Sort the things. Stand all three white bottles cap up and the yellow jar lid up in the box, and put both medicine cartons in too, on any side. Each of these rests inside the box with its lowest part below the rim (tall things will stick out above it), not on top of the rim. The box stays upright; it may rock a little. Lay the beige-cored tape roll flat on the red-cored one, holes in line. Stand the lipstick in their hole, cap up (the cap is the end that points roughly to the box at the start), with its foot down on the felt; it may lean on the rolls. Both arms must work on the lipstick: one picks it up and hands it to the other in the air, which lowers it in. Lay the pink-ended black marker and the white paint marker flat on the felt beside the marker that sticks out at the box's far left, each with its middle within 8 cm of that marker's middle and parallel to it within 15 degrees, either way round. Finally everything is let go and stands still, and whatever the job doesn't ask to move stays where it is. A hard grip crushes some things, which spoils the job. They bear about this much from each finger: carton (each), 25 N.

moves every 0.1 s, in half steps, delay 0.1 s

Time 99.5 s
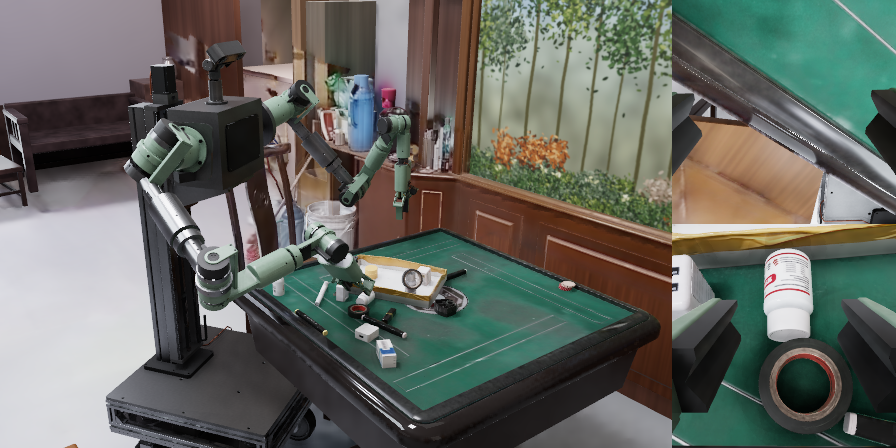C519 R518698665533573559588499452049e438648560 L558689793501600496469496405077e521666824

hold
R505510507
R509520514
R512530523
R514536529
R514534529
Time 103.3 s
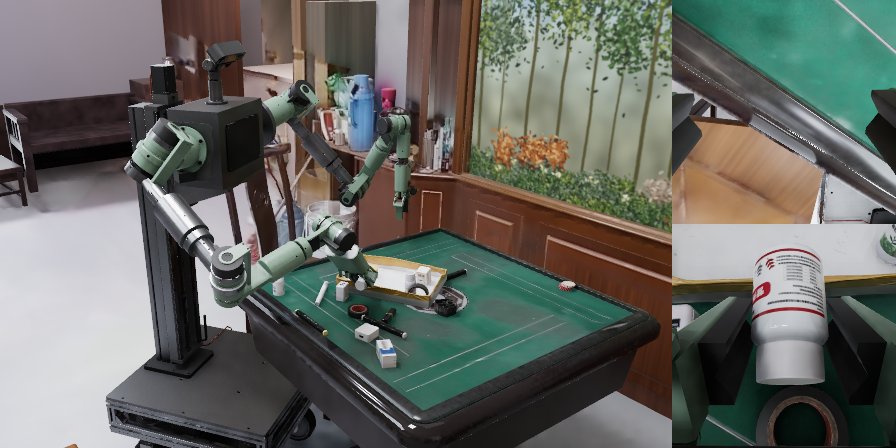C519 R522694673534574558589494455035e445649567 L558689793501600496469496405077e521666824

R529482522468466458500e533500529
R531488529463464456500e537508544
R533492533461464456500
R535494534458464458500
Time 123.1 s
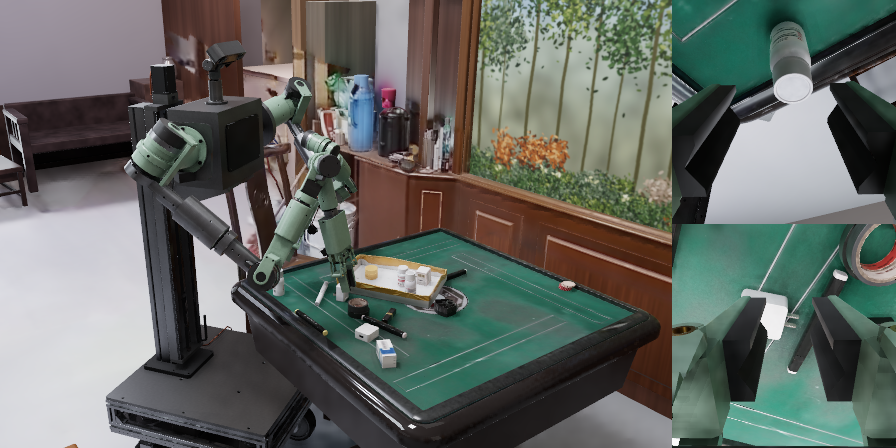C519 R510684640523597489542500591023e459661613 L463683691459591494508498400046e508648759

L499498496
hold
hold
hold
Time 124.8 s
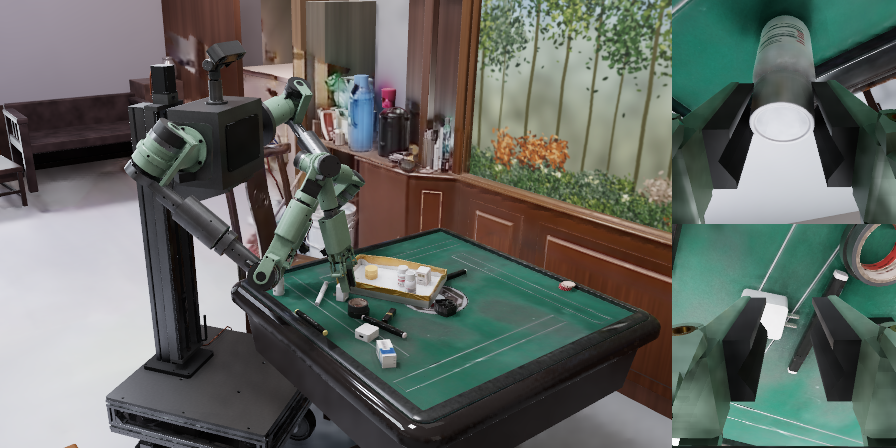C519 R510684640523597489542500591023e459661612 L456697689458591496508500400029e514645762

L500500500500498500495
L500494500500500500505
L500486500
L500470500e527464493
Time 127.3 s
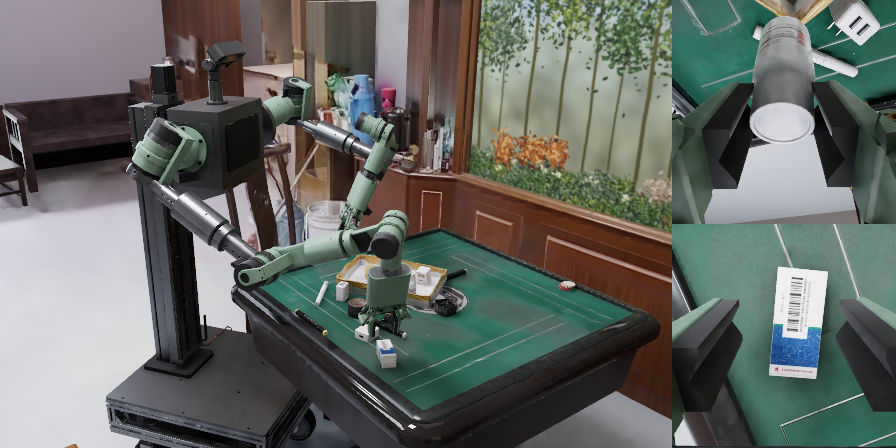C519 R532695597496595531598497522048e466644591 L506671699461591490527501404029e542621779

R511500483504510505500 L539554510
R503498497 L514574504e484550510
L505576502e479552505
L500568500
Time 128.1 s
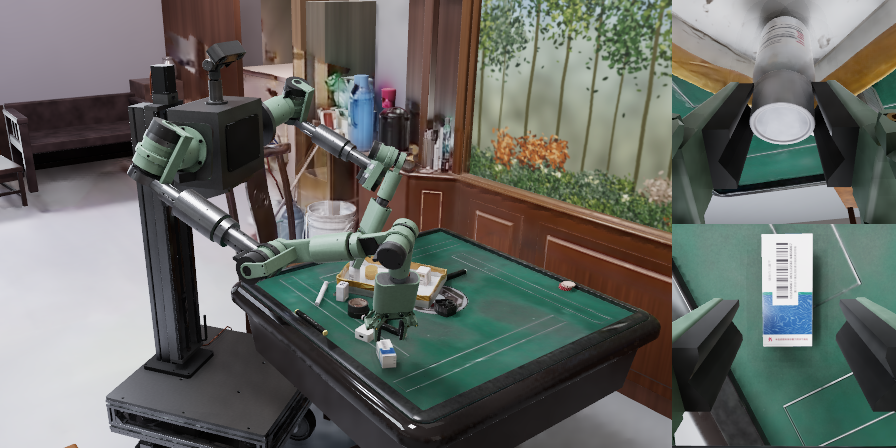C519 R534695593495594534599500515048e469638588 L514693701461591490529502404029e540632784

L500504500
hold
L500500500500500500515
L500500500500500500515
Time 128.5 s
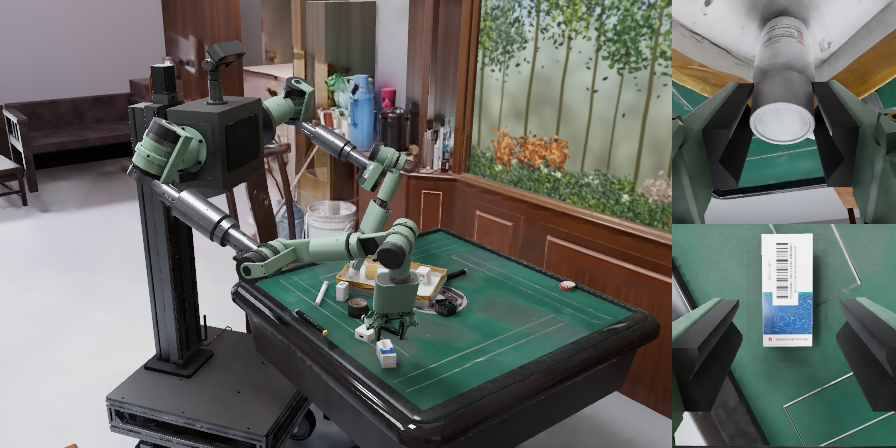C519 R534695593495594534599500515048e469638588 L514694701461591490529502404030e539633784

L500500500500500500512
hold
hold
hold
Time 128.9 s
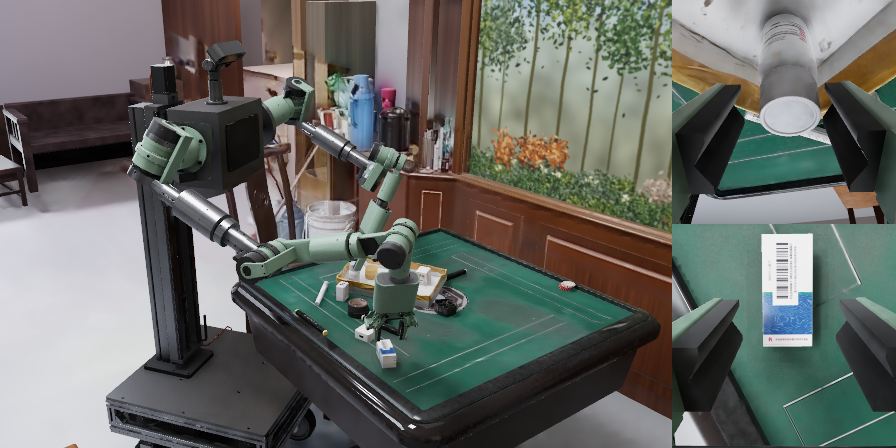C519 R534695593495594534599500515048e468638588 L514694701461591490529502404041e540633784

R499514503 L502492499
R498526507 L504484501
R496538514 L506466504
R498548518 L506452504
R497546516 L491452516
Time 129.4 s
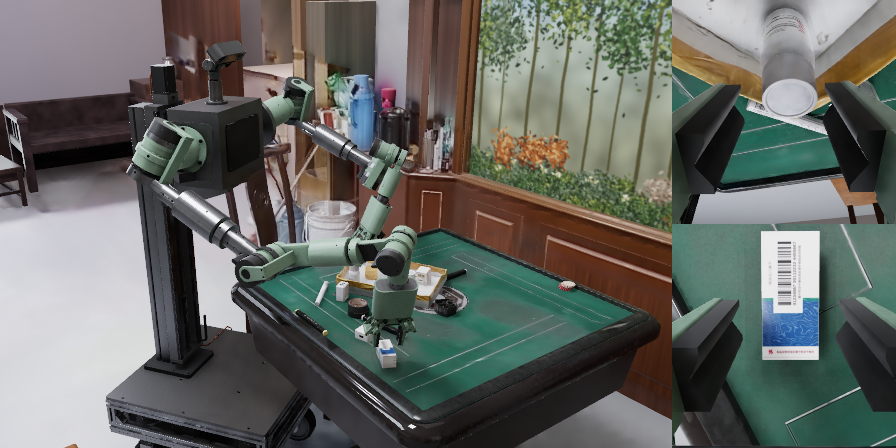C519 R533701595495594534599500515048e467641589 L514689701460591490529502404041e541631784

R496540514 L474454528
R497528510 L446470546
R498516507 L426484560
R499508503500498500495 L424496561
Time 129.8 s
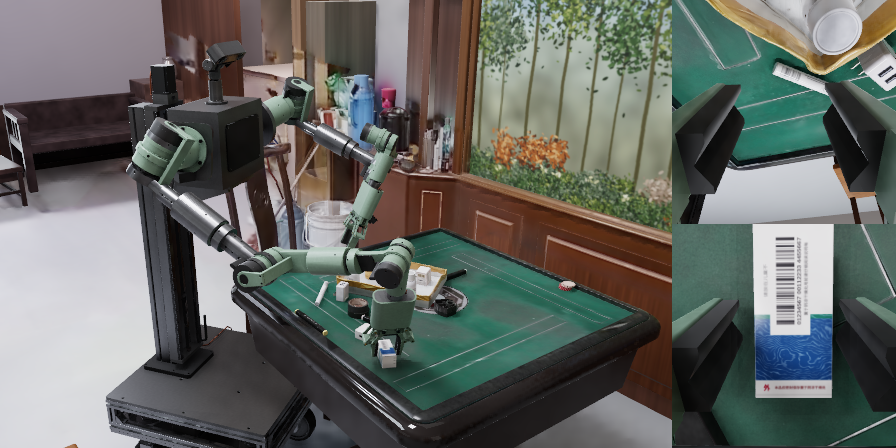C519 R533708598495594534599500515048e465645591 L506681708461591489529501404041e542631789

R500502500500498500495 L427502557e482548527
R502500499500500500493 L445504543e480542515
R500500500500500500493 L464506525
R500500500500500500493 L483502512
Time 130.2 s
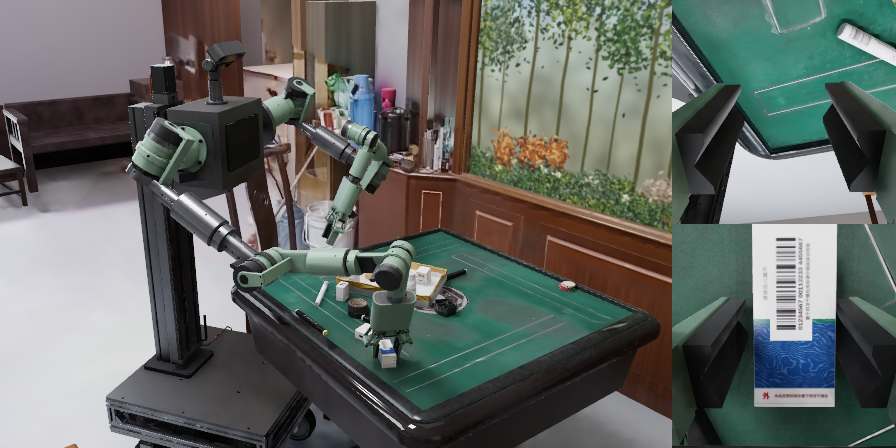C519 R533709598494594535599501515040e465645591 L492681719460591490529502404041e540639794

R500500500500500500493 L497500503
R500494500
R500486500
R500468500
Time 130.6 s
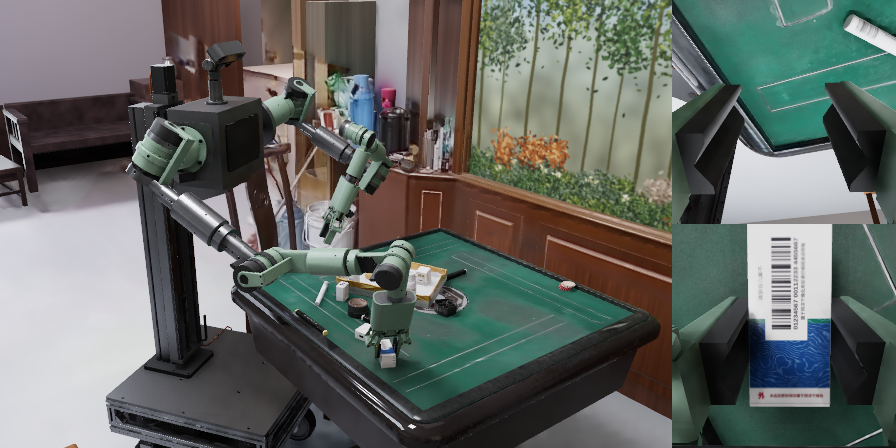C519 R533708598494594534599500515034e466644591 L491681720460591489529501404041e540639795

R500454500
R500458500
R500466500
R500482500
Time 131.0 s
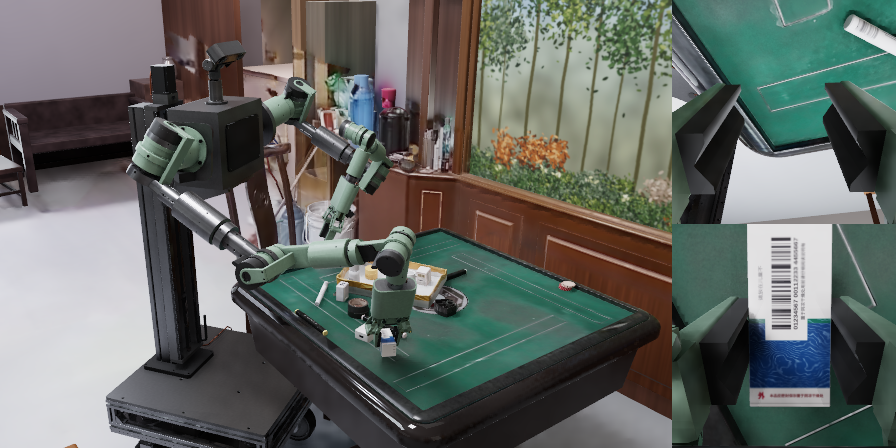C519 R533700598494594534599501516034e467643591 L491681720460591489529501404041e540639795

R502496499
hold
hold
R500494519500502500500
R501490538500504500500
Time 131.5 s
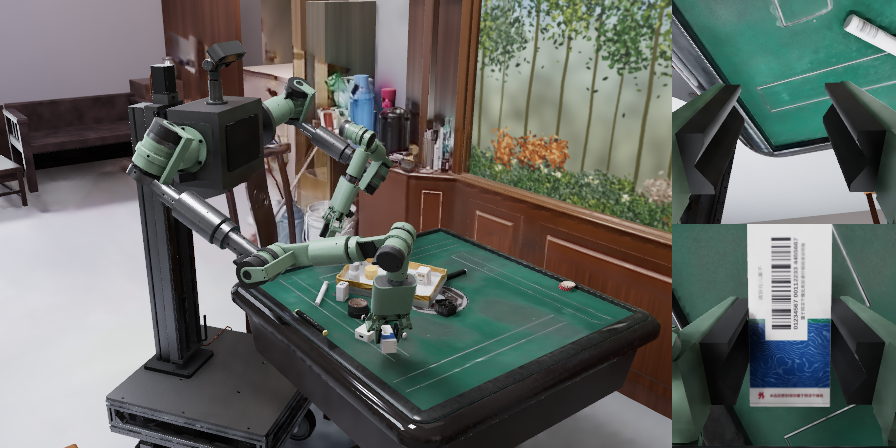C519 R533698598494594534599500515034e467642592 L491681720460591489529501404041e540639795

R502484571500508500500
R504476596500512500500
R503474613500512500500
R505472617500512500500
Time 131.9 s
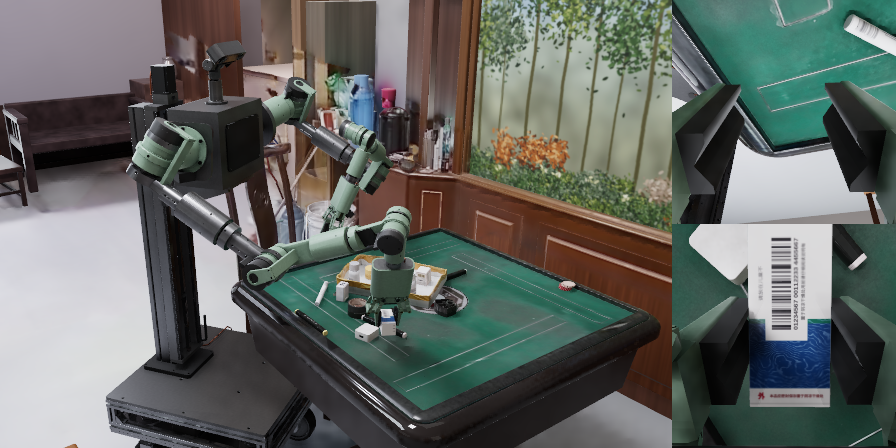C519 R534693615497594534600500507034e468646601 L491681720460591489529501404041e540639795

R504472619502512499500
R504472619502512499500
R504472619502512499500
R503472618500512500500
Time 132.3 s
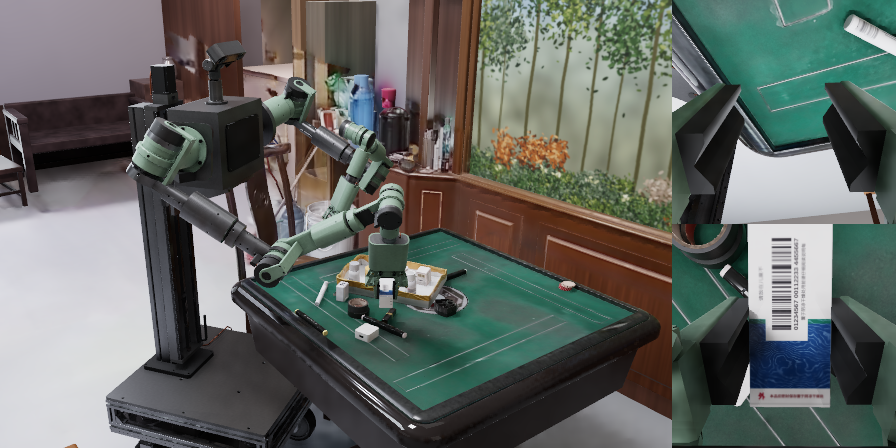C519 R535688640501593536600500496034e469649618 L491681720460591489529501404041e540639795

R504472619500512500500
R504474619502512499500
R504476621502512499500
R506476621502512499500e501490557
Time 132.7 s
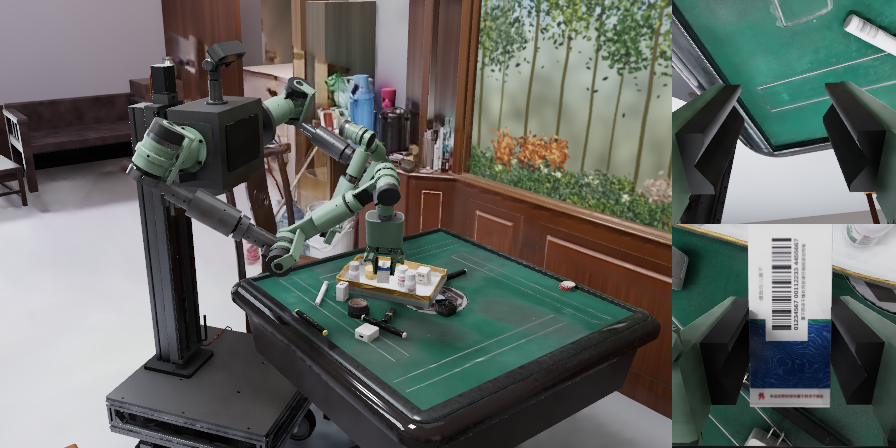C519 R535682666504593536599502485034e470648635 L491681720460591489529501404041e540639795

R505486617502512499500e497492547
R503494611501510497500
R501522587502508499500
R501546559502506499500
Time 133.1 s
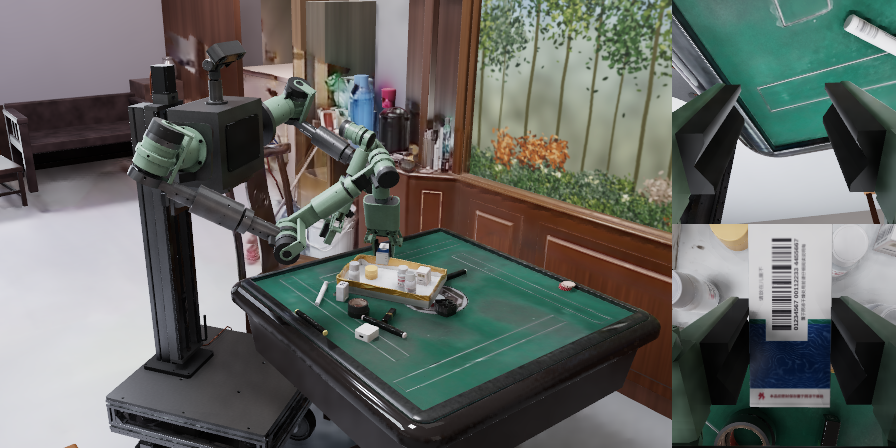C519 R536680690508593536597501476034e468647646 L491681720460591489529501404041e540639795

R499570528e481530488
R499584509e481536469
R499582498
R499576498
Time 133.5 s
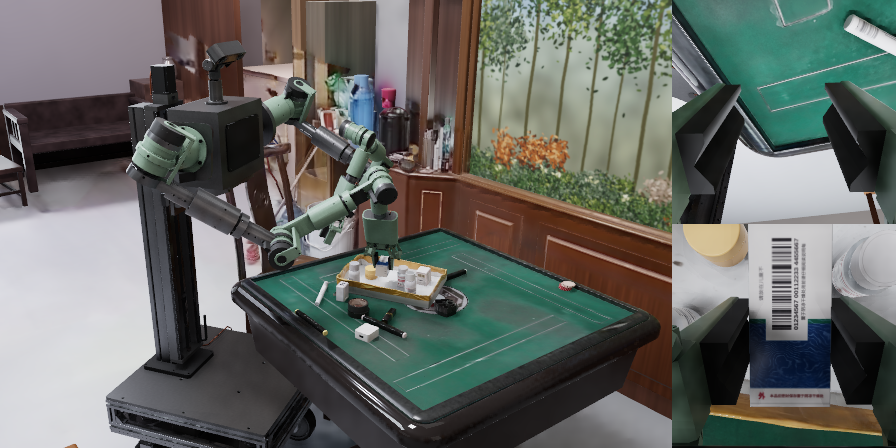C519 R537695695510593536596500474034e464653647 L491681720460591489529501404041e540639795

R498558501
R497540499e496512476
R499522498e503506471
R499512498
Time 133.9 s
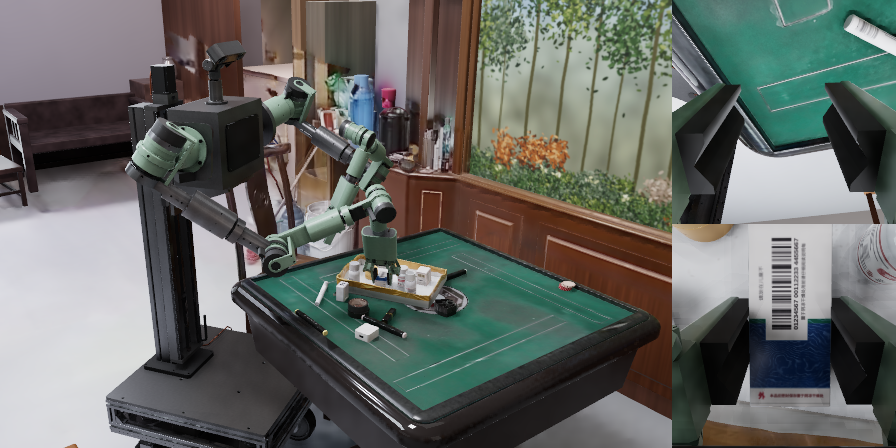C519 R536706695509593536597501474034e461657644 L491681720460591489529501404041e540639795

R500506500500500500514
R500502500500500500514
R500500500500500500510e506496487
Re506496487
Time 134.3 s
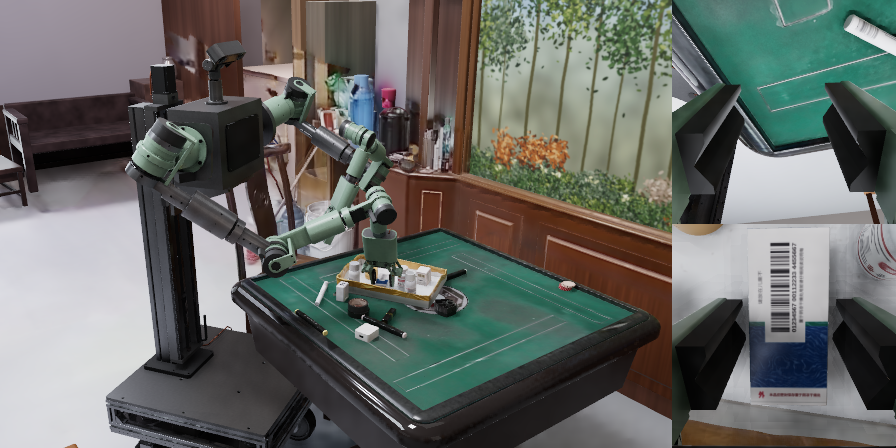C519 R536707695509593536597500474046e461658642 L491681720460591489529501404041e540639795

hold
hold
hold
hold
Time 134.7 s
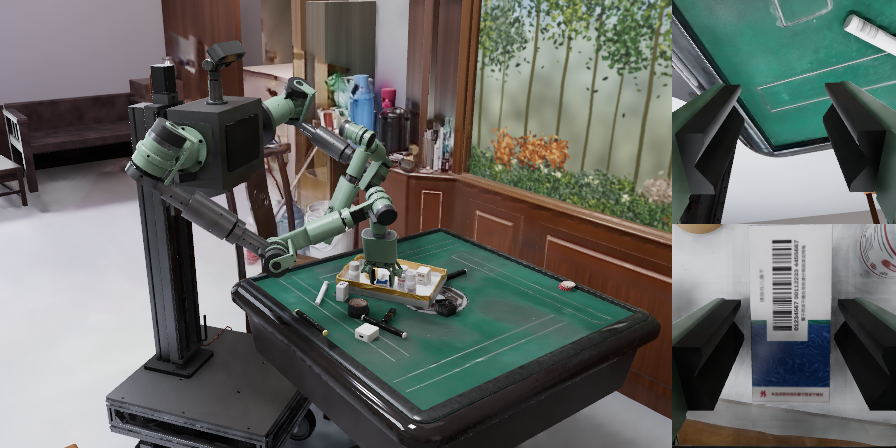C519 R536707695509593536597501474046e461658641 L491681720460591489529501404041e540639795

R500490500 L500502494497508497500
R499482498 L500504487492518494500
R500464489 L498506477485534488500
R500448483 L498510469480546484500
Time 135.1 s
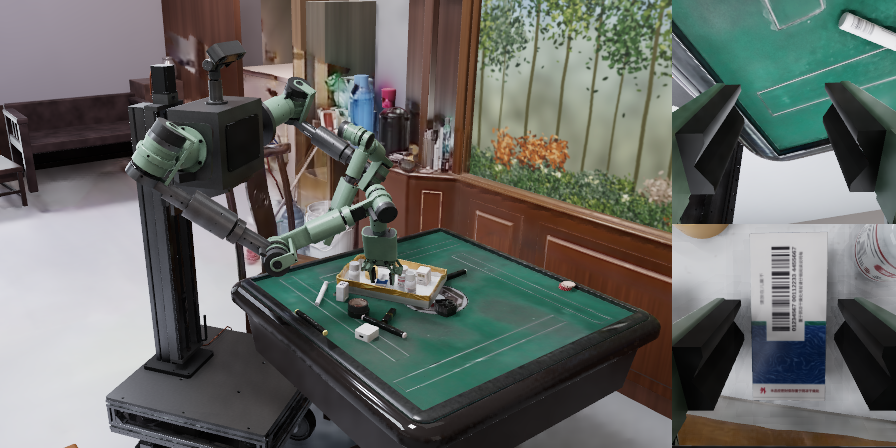C519 R536704695509593536597500474046e462657640 L491682718463592490518497402041e539639793

R508440463e530474464 L498512463477554483500
R513436445e534470452 L499512460476560481500
R523442420 L498512458478562478495
R528452405 L498512458479562478495e486494460
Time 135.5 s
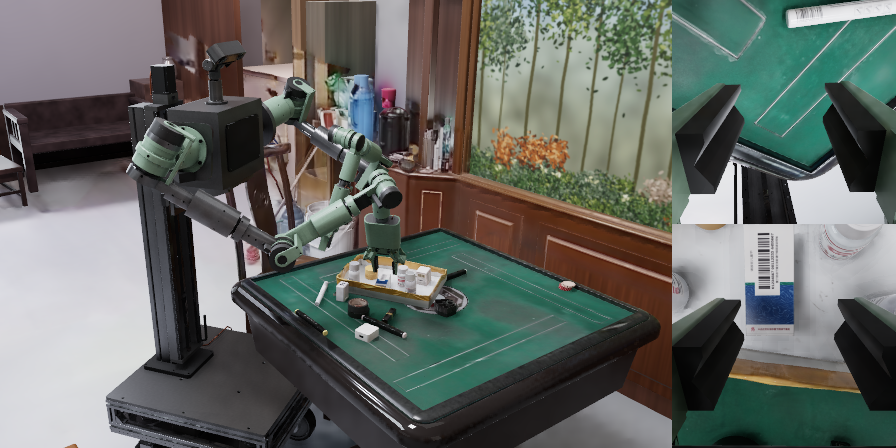C519 R538691685509593536597500474046e468652633 L491684710471595488473480406041e538637786

R528464405 L497512456482562479495e484494459
R526476410 L497512456482562479500
R519486434 L498512458484564478495
R513492457 L498512458486564477495
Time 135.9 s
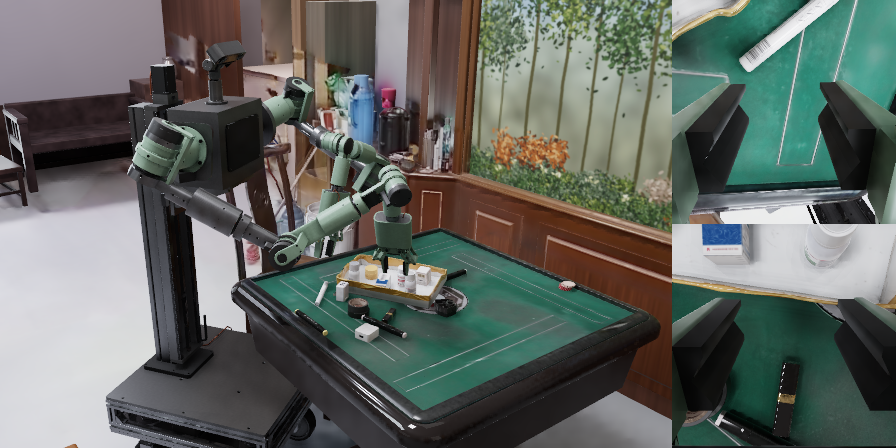C519 R544684666510593536596500474046e472647623 L490687701481597486428476435036e536634778

R505496479 L497512456488562477495
R501498496 L500512458488562477500
L498512458490562478500
L499516460492560477500
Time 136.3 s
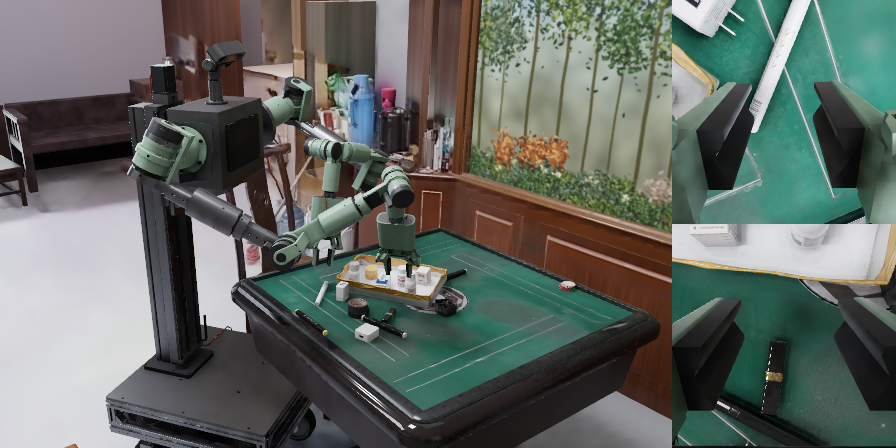C519 R545684662510593536596500473046e473646620 L490690692491598483403487480031e534629771

L500524468496548482500
Re500500513 L500530477497536486500
Re501500515 L499528485497520492500
L498524494499506498500
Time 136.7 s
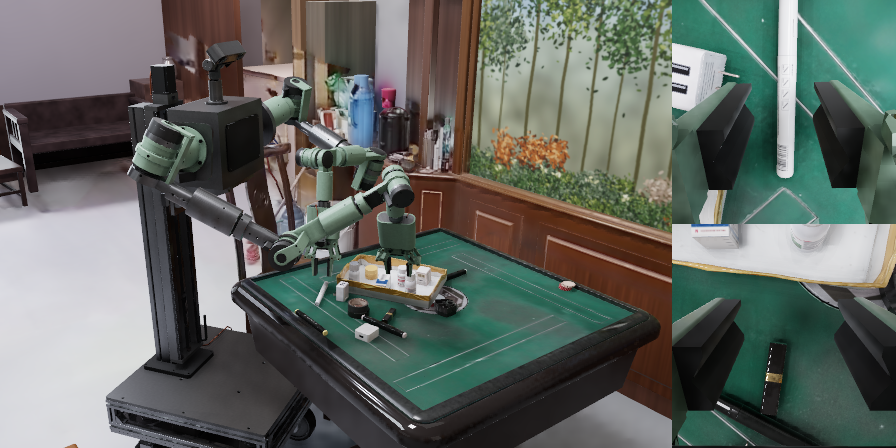C519 R545683663510593536597500474046e473646621 L490696686497598482401500514031e532626766

L499512498
hold
hold
hold
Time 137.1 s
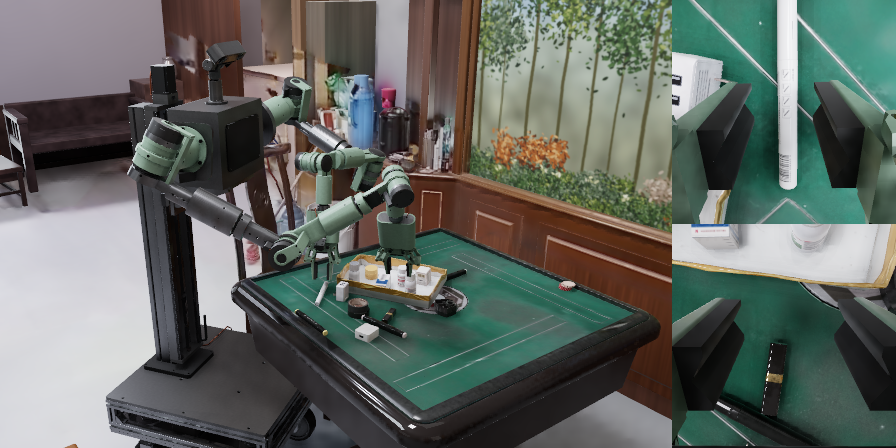C519 R545683663510593536597500474046e473646621 L490698685497598482401500515031e531627766

hold
hold
L497514497
L494530494
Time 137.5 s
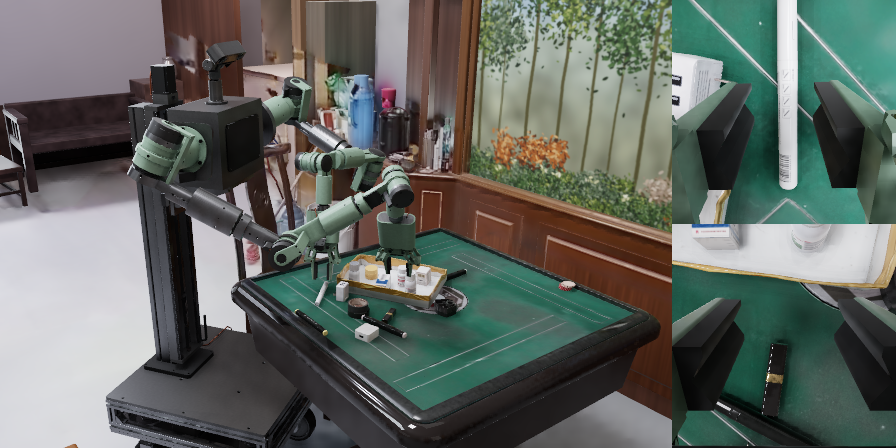C519 R545683663510593536596500474046e473646621 L490698685497598482401500516031e531628766

L493544492502502499500
L495552491
L497538492
L498526494
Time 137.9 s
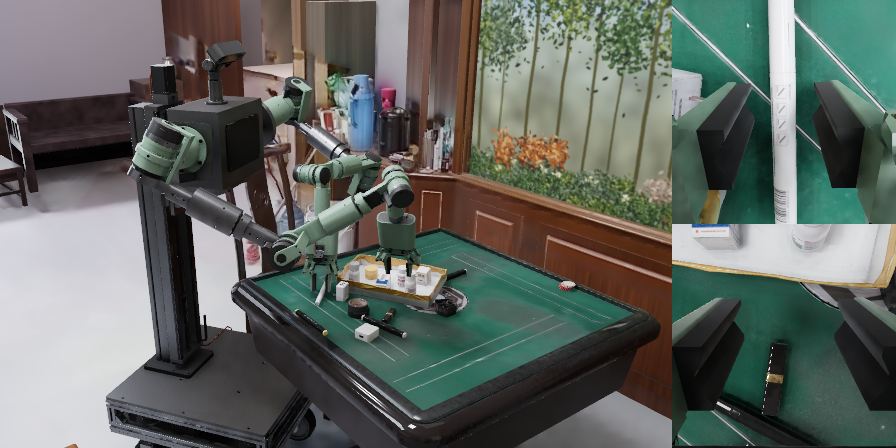C519 R545683663510593536596500474046e473646621 L489707683498598483401501517031e528631765

L499516498
L500510500e506488498
L499504498500500500478e508486497
L502500499500500500478
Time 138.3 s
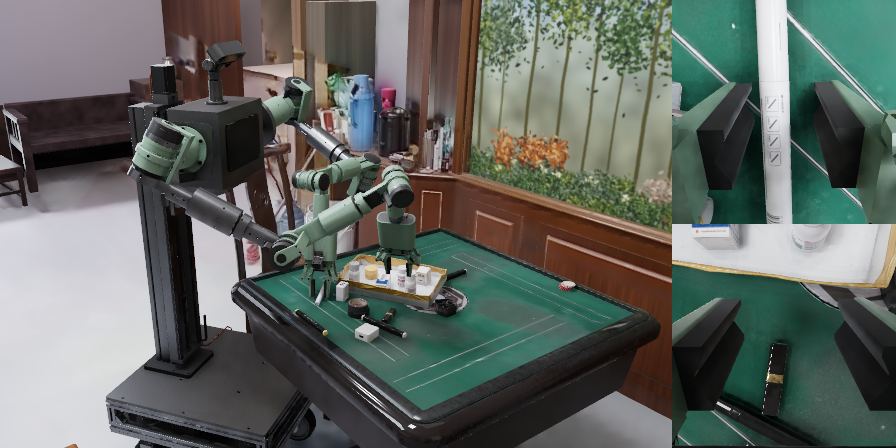C519 R545683663510593536597500474046e473646621 L488711683497598483402500517026e528632765

L500500500500500500487
L500500500500500500495
L500500500500500500495
L500500500500500500495
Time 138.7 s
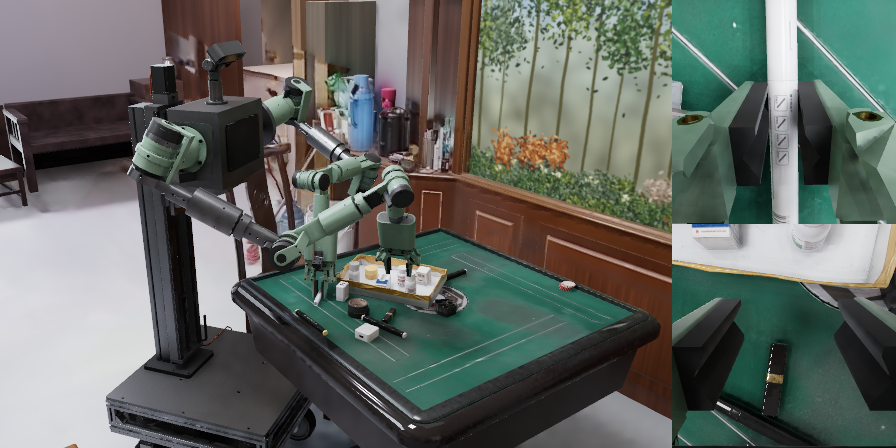C519 R545683663510593536597500474046e473646621 L488711683497598483402500517014e528631764

L500494500500500500504
L500486500
L500468500
L500454500
L501458497
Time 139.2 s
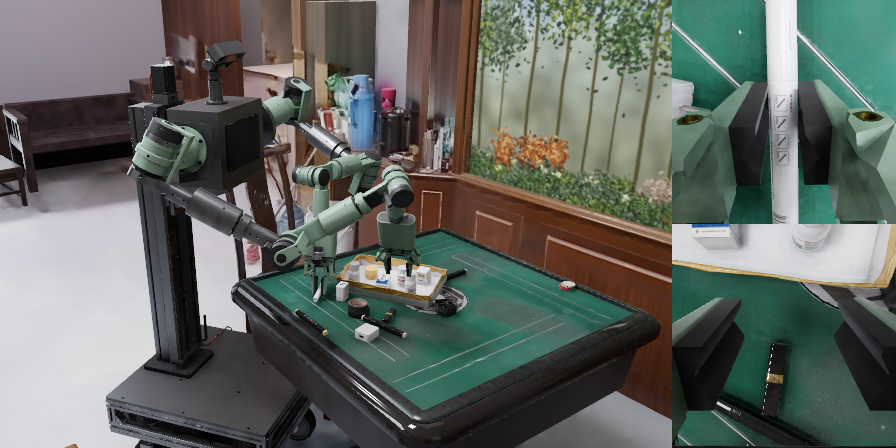C519 R545683663510593536597500474046e473646621 L488706683497598482402500517014e529629764

L501466497
L500482500e507478495
L500496500e506486498
hold
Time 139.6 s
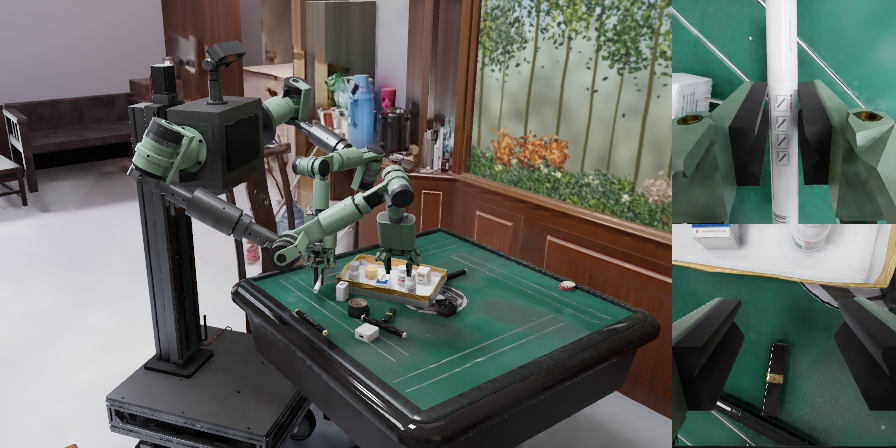C519 R545683663510593536597500474046e473646621 L488700683497598483401500517014e530624763

hold
hold
R494506494495492498500 L500490500
R488510489489482493500 L501480502
R474516479479466488495 L509462514500502500500
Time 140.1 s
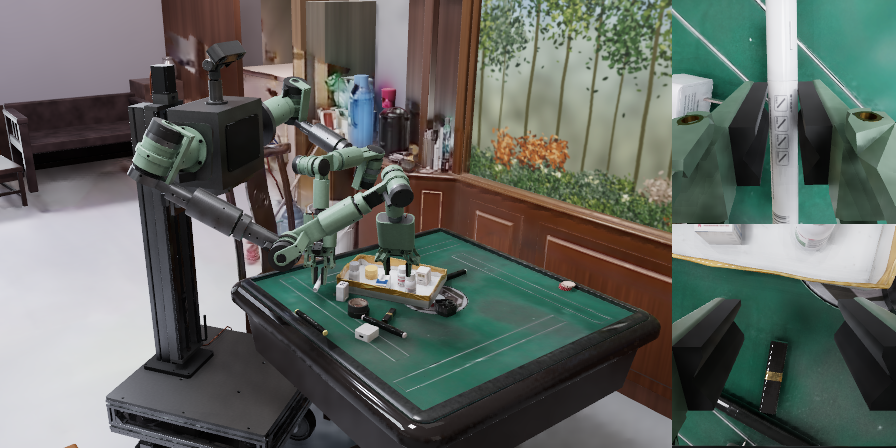C519 R544684662510593535598498479046e472646621 L488699682497598482402500517014e531623763

R465520472472454486495 L518448528500506500500
R459526468468448488493 L541448545500514500500
R456528465464442487493 L563450559500518500500
R454528465464440489493 L584460560500518500500
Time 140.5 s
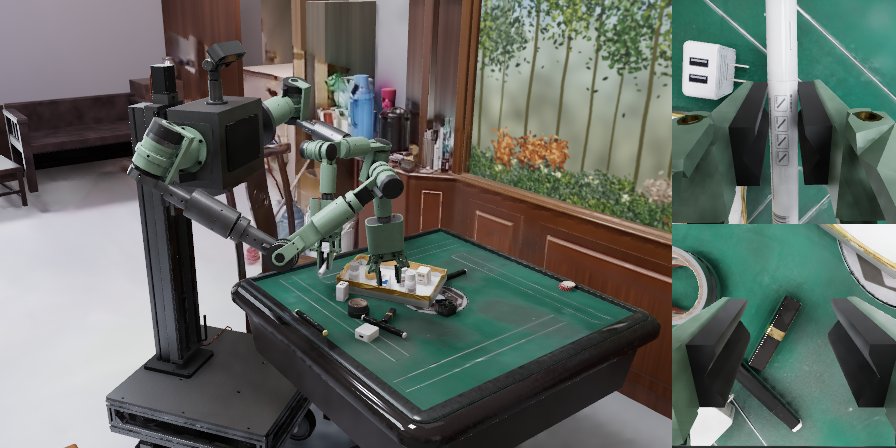C519 R537689656510598516598487518039e470649617 L494689690496598483403500525014e537618769

R456526465464440494494e484518484 L594470558500520500500
R458526466465444497500e488514489 L601476558502518499500
R462524471468448500500 L603478557502518499500
R471516478477464502500 L603480553500518500500e526498574
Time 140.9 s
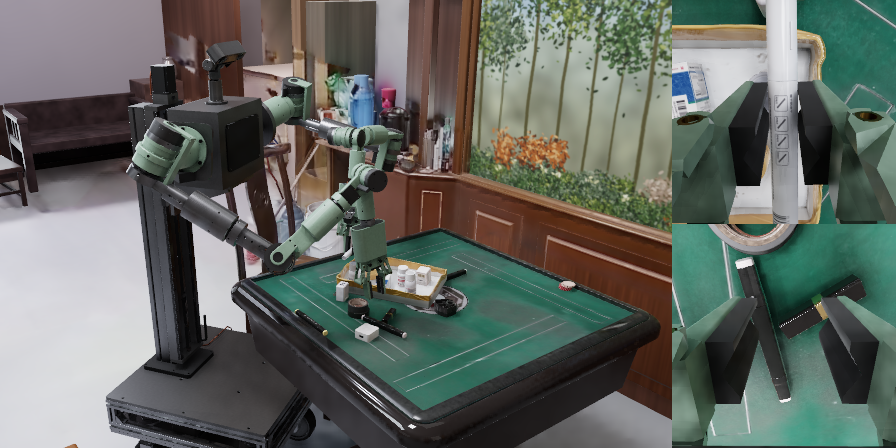C519 R528694649512599495578494562031e467652614 L514682703493599484409500541014e548613786

R482510485485478501500 L604482550500518500500e520504569
R491506493494488500500 L604488550500520500500
Re493510511 L604490549500520500500
Re493510517 L608494547501518502500
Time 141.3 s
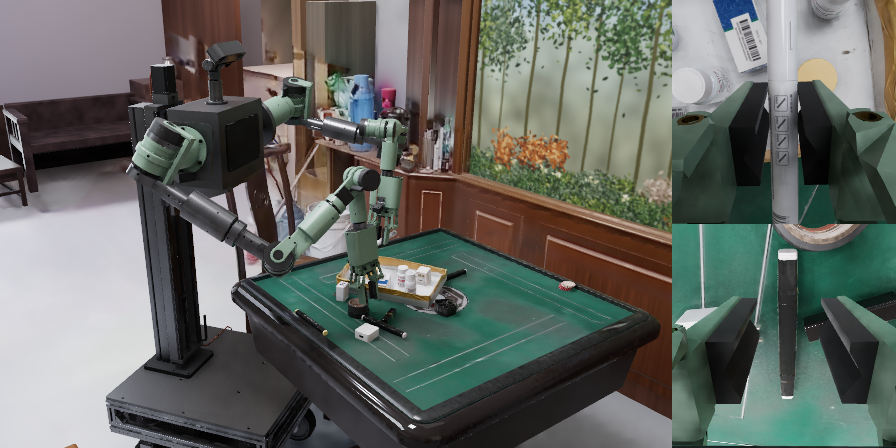C519 R524696646513598487568501573031e466653611 L538679713492599485417501556014e552612800

L607496545499518503500
L608500543498518501500e504500528
L607504541500518500500e502502512
L605516533501518502500
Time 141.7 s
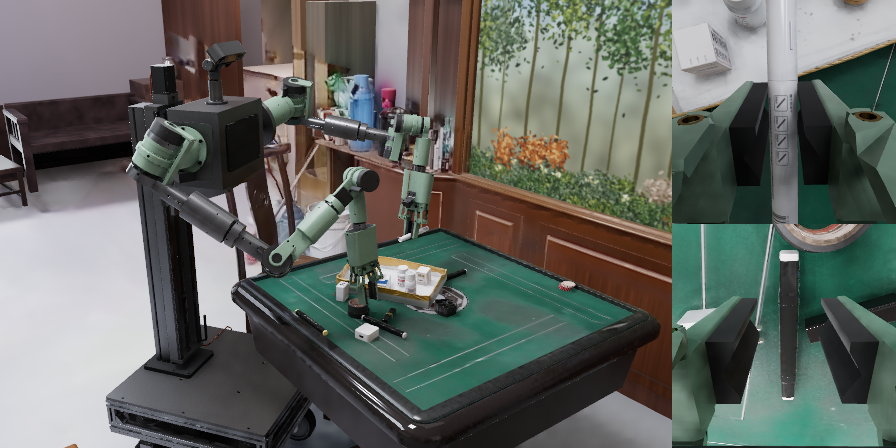C519 R524696646512598488568501573031e466655613 L561678723489598486427501568014e554610807

L603526528499518503500
Re495508515 L588544516498516501500
Re495508517 L570560505500514500500
L540574501500508500500
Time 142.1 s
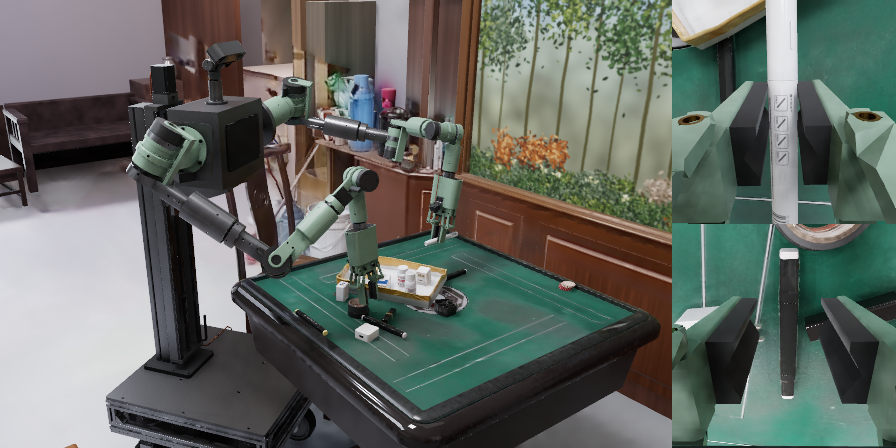C519 R524696646513598487568501573031e465655614 L582686729486598488438501578014e554610804

L516582499
L504578499
L500570500
L500554500e487534486
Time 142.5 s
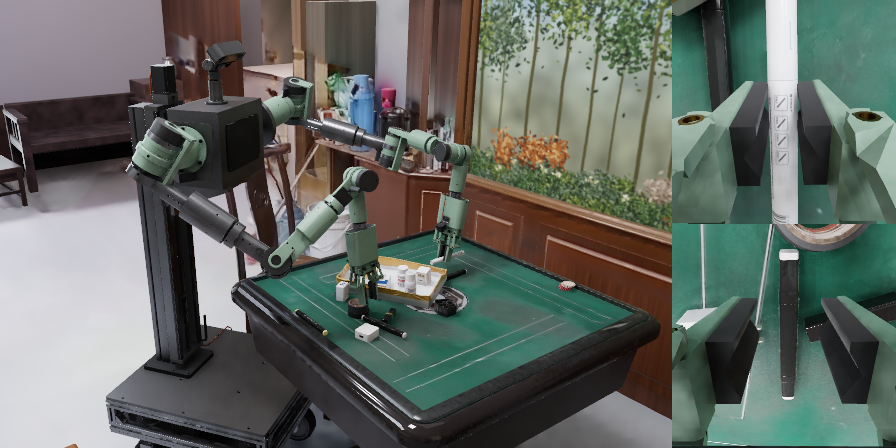C519 R524696646513598488568501573031e465655615 L586702728486598488439501579014e551616799

Re495508517 L500538500e487526488
Re495508517 L497522499
L499510498
L499504498500502500514
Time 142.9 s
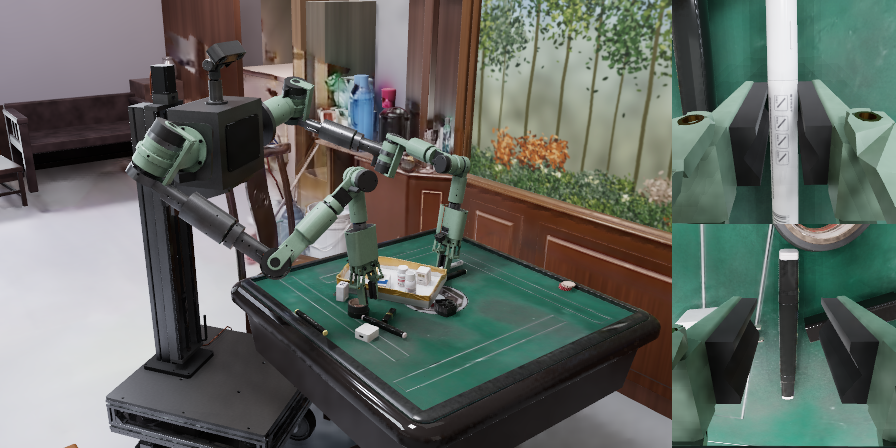C519 R524696646513598487568501573031e464656616 L586709728486598489439500579014e549621797

L500502500500502500511
L500500500500500500508
hold
hold
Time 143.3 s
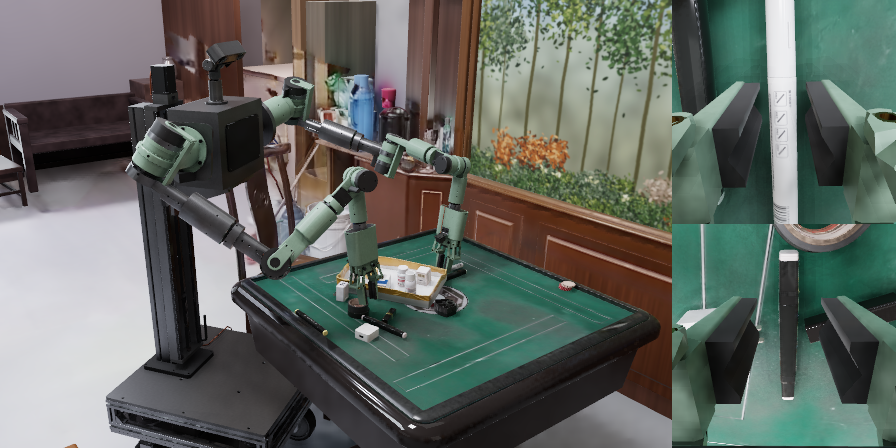C519 R524696646512598488568501573031e464656616 L586710728486598489440501580023e549621797

hold
hold
R504516499 L502488499
R505532496 L503478501
R506548494503502501500 L503452503
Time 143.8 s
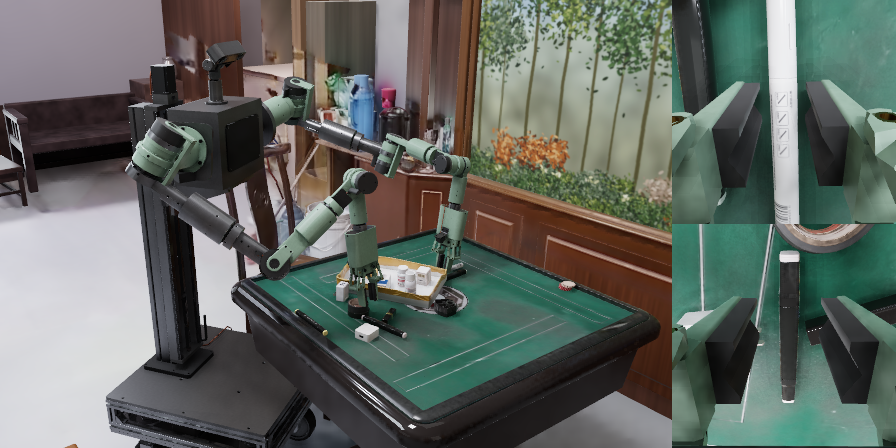C519 R524698646512598488568501573031e463657616 L586709728486598489440501580023e549620797

R508560493 L503428503
R504548494 L504410501
R502530495 L504402501
R501518497 L504426501
